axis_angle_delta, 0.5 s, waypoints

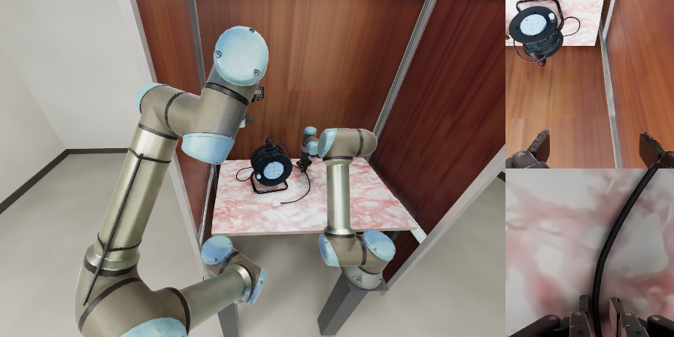R 718 -212 14, 0 0 -100, -42 91 0, 24. L 150 223 730, 86 11 -49, -8 99 8, 88. Camera -443 189 941, 79 -3 -61, -4 -100 0

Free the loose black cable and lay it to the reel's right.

right position: 0.1 0.0 -0.2; rotation: -0.05 -1.00 0.00 0.2; gripper: 2.4
